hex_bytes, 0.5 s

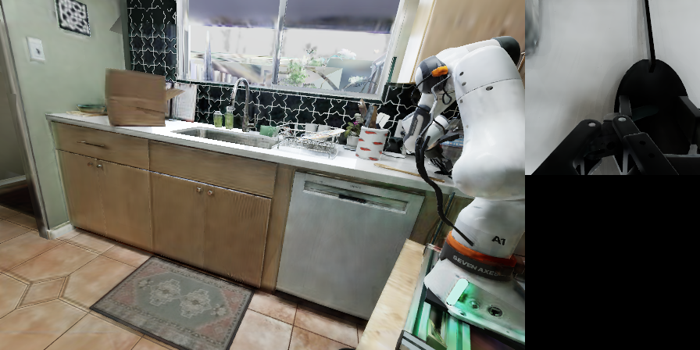R 930 257 1046, 73 68 -8, -8 -3 -100, 44. Camera 284, 3 33 94, 99 -10 0

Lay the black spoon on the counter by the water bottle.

7C080783C7FD80A809F51
